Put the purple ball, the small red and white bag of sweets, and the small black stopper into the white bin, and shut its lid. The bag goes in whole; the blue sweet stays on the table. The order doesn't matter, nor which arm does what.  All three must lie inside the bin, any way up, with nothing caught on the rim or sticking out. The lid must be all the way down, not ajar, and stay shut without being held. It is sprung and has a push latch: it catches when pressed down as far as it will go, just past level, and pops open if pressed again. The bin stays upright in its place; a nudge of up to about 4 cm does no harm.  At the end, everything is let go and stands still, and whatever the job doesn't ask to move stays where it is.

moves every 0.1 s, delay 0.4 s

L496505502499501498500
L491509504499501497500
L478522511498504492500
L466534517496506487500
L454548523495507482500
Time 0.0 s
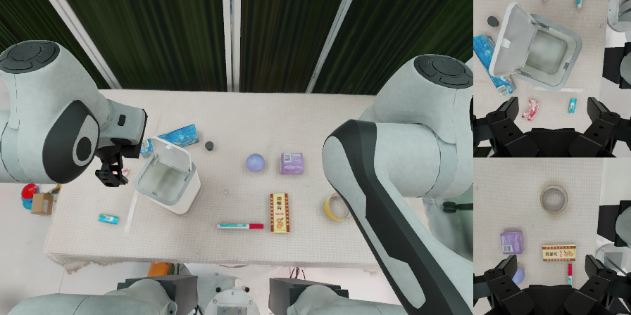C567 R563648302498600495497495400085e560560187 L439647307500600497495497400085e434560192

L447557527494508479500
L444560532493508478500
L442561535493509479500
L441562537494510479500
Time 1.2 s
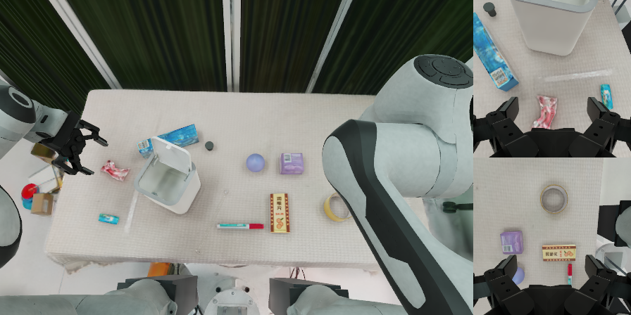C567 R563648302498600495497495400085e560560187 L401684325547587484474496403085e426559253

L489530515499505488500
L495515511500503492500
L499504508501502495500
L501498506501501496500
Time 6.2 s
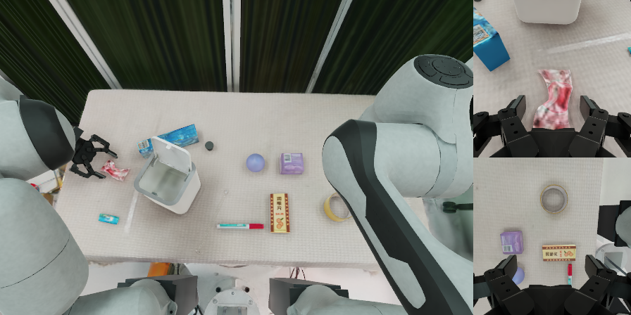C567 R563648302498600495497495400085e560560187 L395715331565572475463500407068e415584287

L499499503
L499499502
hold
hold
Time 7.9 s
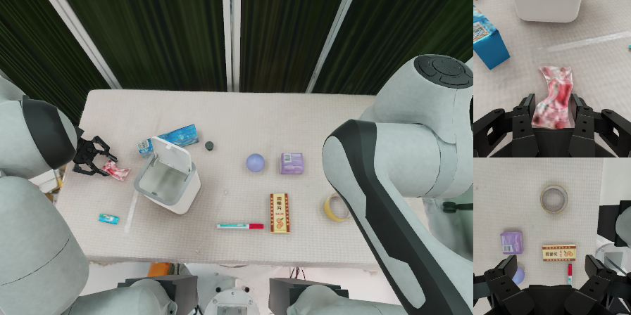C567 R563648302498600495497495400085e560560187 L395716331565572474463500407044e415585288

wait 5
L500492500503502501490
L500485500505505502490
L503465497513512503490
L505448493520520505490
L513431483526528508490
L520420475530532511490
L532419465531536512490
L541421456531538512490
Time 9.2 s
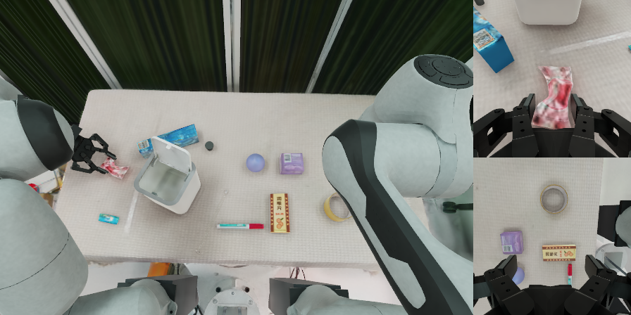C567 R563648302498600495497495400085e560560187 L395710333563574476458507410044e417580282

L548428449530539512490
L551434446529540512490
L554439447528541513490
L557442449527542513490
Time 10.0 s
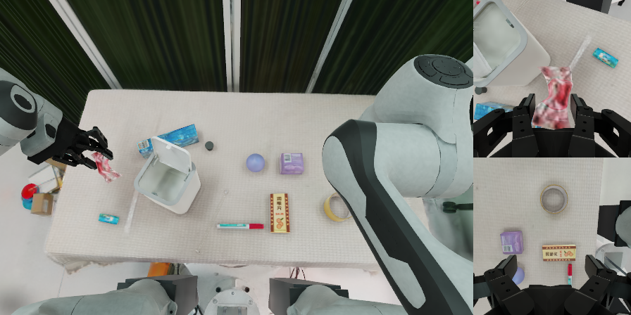C567 R563648302498600495497495400085e560560187 L412670318535592484411527464044e429554231

L567503500515538515490e480511474
L556508504511533513490
L538508505508524510490
L524506505506517507490
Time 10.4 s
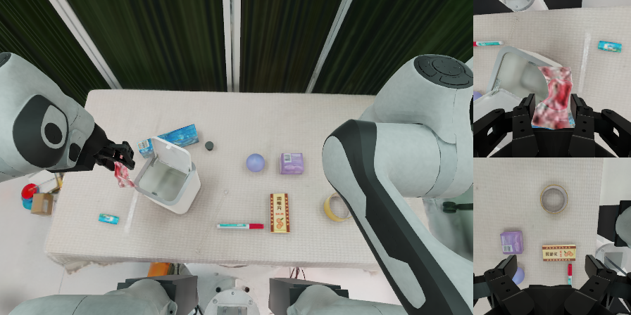C567 R563648302498600495497495400085e560560187 L437657310515599495402515513044e431557201

L511505505504511505490
L503504504503507503490e492499504
L499504504502505502490e492499504
L499504503502504501490
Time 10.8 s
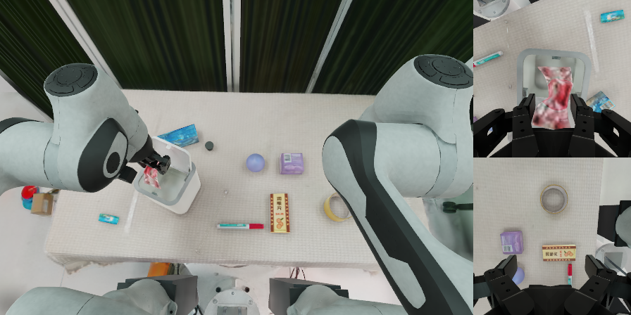C567 R563648302498600495497495400085e560560187 L452658310504600501408503540044e428558197

L499504503502503501490
L500504503502503501490
L500504502
L500503501
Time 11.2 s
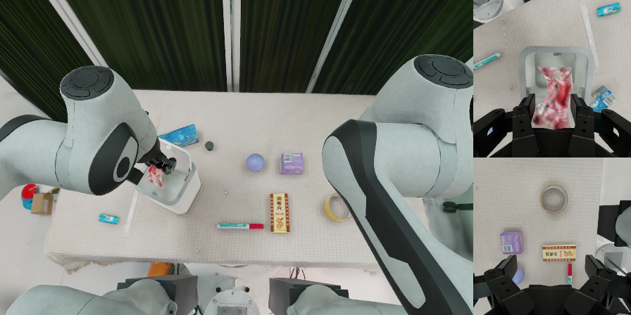C567 R563648302498600495497495400085e560560187 L453658310502600501410501543044e427558197

hold
hold
hold
hold
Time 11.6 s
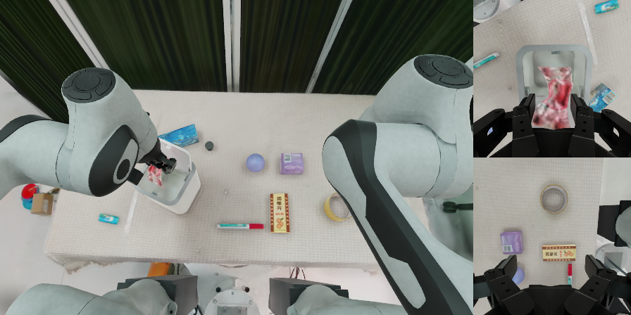C567 R563648302498600495497495400085e560560187 L453659311501600503411500545044e426558198

L499505500
L499511499
L497523498499498500490
L496532498
L495535497
L495534497e498494519
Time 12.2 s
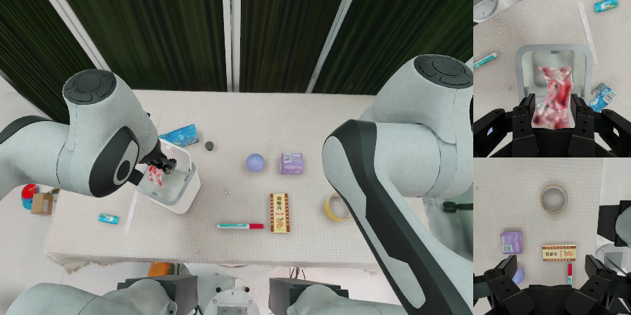C567 R563648302498600495497495400085e560560187 L453659311501600503411500545044e426558198

L496530498e498495519
L497528498
L499527498
L499527498
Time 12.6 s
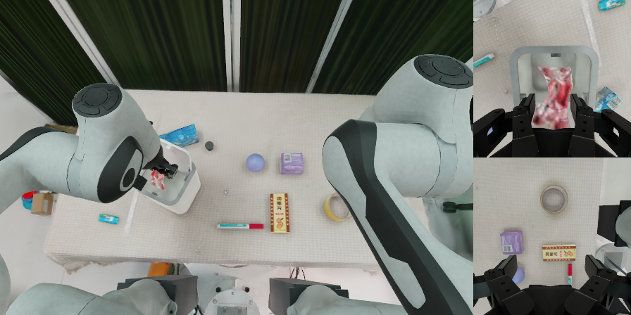C567 R563648302498600495497495400085e560560187 L453667310502600503410500545044e427557202

L499527497
L499528497
L499524498
L499521499
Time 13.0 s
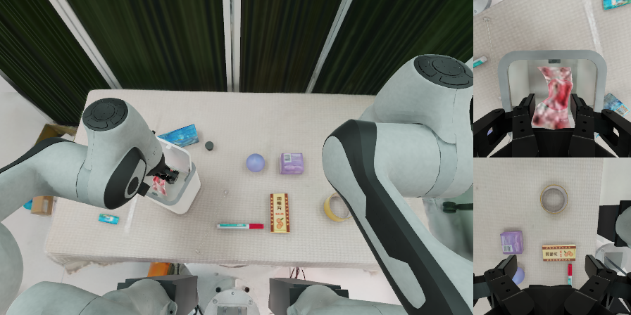C567 R563648302498600495497495400085e560560187 L452677309502600503410500544044e427555208

L499513500500498500514
L499507501500498500506e497499508
L499502501500499500506e496500504
hold
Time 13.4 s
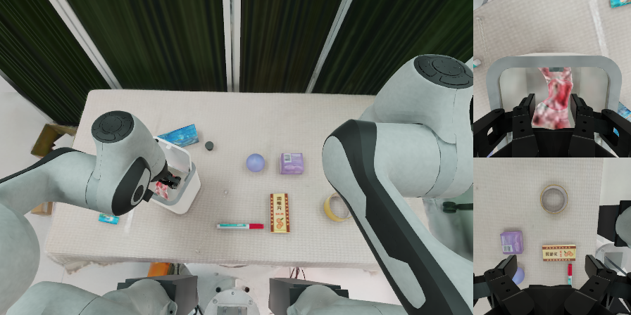C567 R563648302498600495497495400085e560560187 L452684308502600503410500544044e428554212

hold
hold
hold
hold
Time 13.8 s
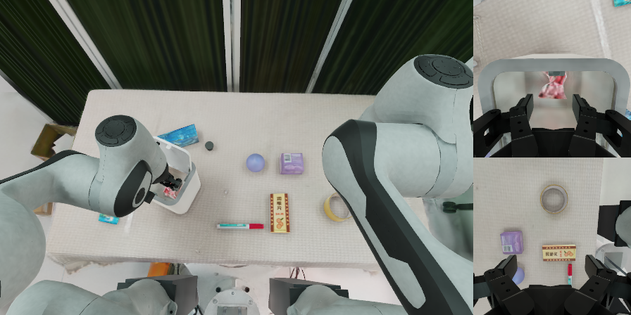C567 R563648302498600495497495400085e560560187 L451686308502600503410500544050e428554215

hold
hold
hold
hold
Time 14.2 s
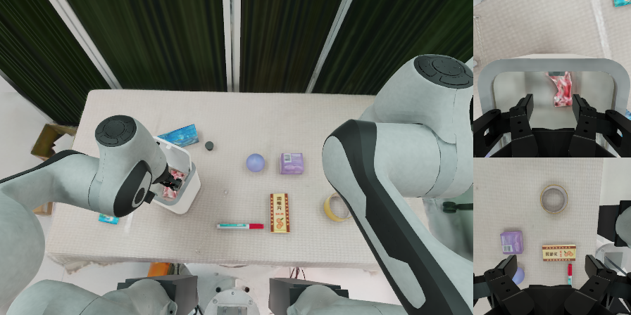C567 R563648302498600495497495400085e560560187 L451686308502600503410500544050e428554215

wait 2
L500492501
L500485500
L500465500
L500447498
L502428502
L505415505
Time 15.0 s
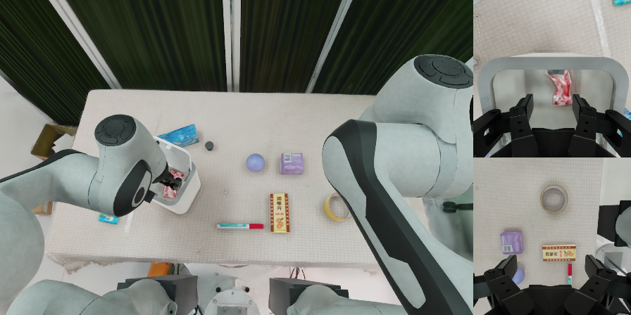C567 R563648302498600495497495400085e560560187 L451685309502600504410500543050e427554213

L511413514500499500535
L518417522499498500535
L527431537495491498533e508491530
L536446549491484496523e519483559
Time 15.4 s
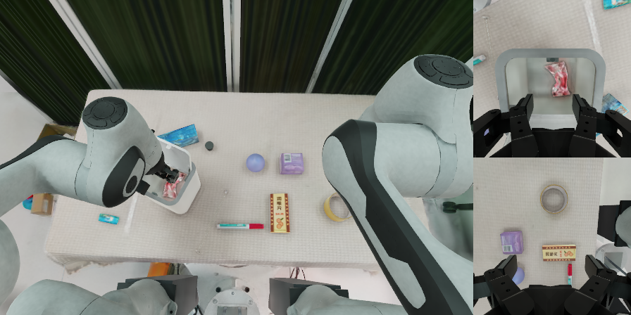C567 R563648302498600495497495400085e560560187 L451669311502600503410500543050e424556206

L543466562487479495514
L547483573484477495500
L548504579483476495500
L549519582482476496500
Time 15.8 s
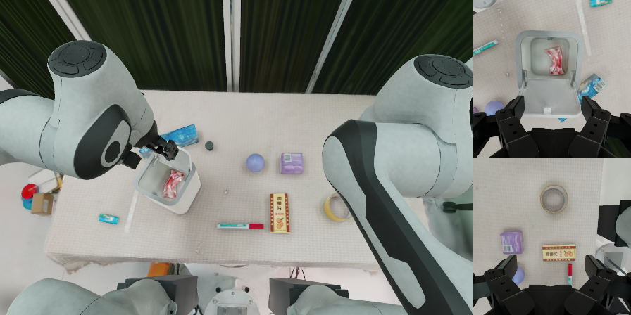C567 R563648302498600495497495400085e560560187 L454647318502600506408499538076e423558202

L544541572482476496500
L539556562482476496500
L529573542483476497500
L521583527483476497500
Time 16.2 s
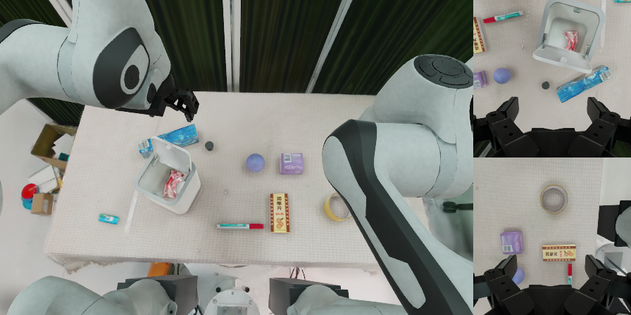C567 R563648302498600495497495400085e560560187 L466638336507600499401507515085e431553222

L514588516484476497500
L511590510486475497500
L509588507487475497500
L508586506487476498500
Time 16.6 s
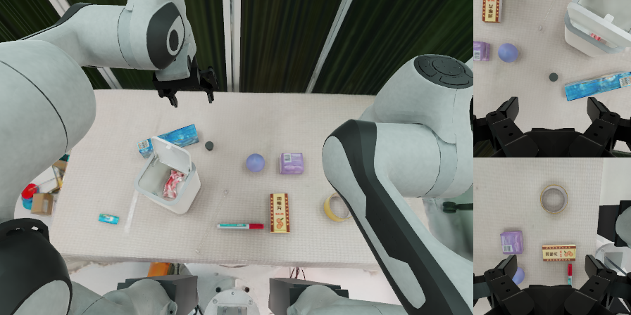C567 R563648302498600495497495400085e560560187 L475657353510598485401508486085e443557250

L508576505488479498500
L508566506490482498500
L508549507492486498500
L508535507495490497500
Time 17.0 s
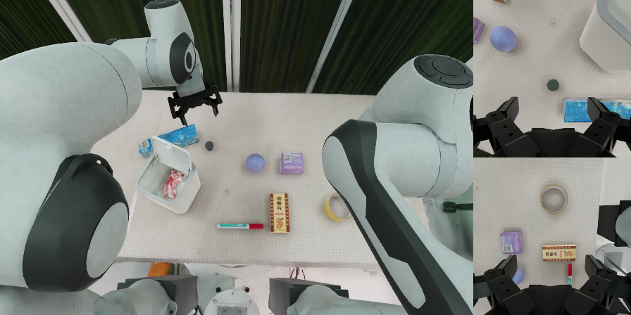C567 R563648302498600495497495400085e560560187 L476679354514596476407505464085e449563263

L509521506497493497500
L509511506498496496500
L509507504499497496500
L508505503499498496500
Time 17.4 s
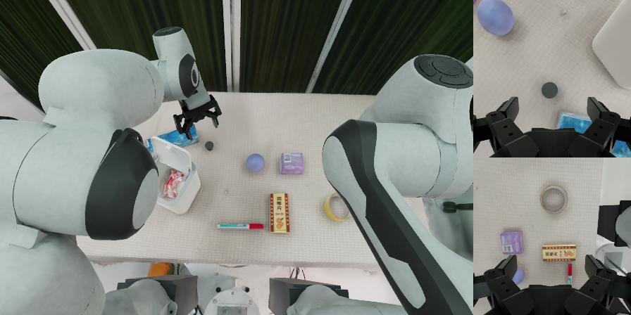C567 R563648302498600495497495400085e560560187 L476698353517594469414498448085e453570274

L508506502499498496500
L508506501499498496500
L506507501499499497500
L504506501
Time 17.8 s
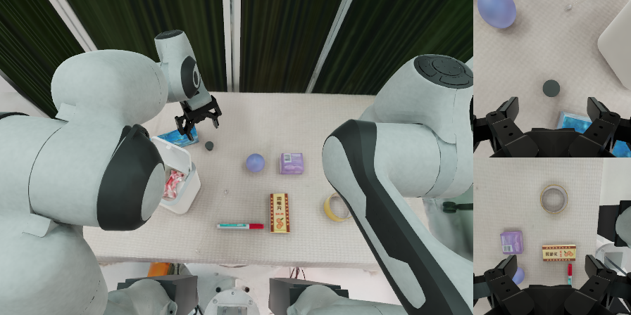C567 R563648302498600495497495400085e560560187 L476699355517594469415498447085e453572276

L503504501
L502501501
hold
hold
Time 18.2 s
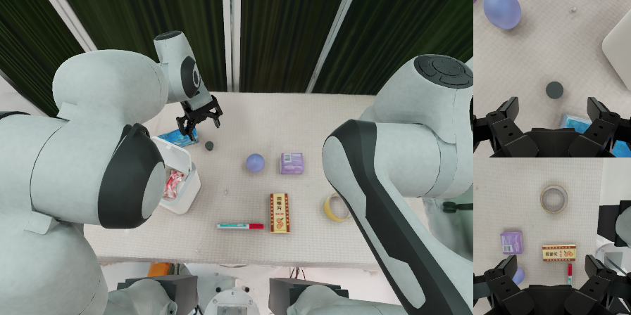C567 R563648302498600495497495400085e560560187 L477700355520593469417499445085e453572277

hold
hold
hold
hold
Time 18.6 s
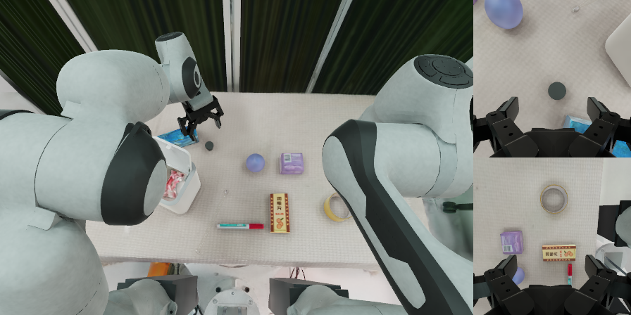C567 R563648302498600495497495400085e560560187 L478701355520593468417499445085e453573278

hold
hold
hold
hold
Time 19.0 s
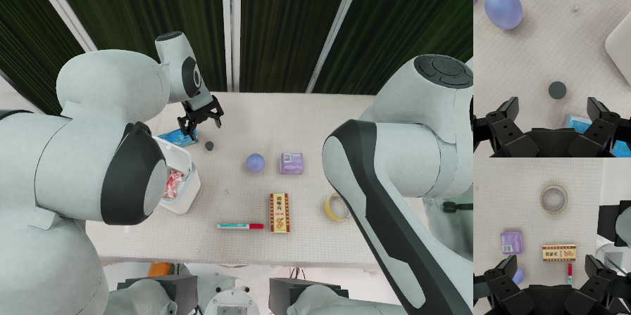C567 R563648302498600495497495400085e560560187 L478701355520593468416500445085e453573278

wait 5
L499504497500500500475
L500509495500500500475
L501520490500500500478
L502530487500500500488
L503535487
L505536489
L505530493
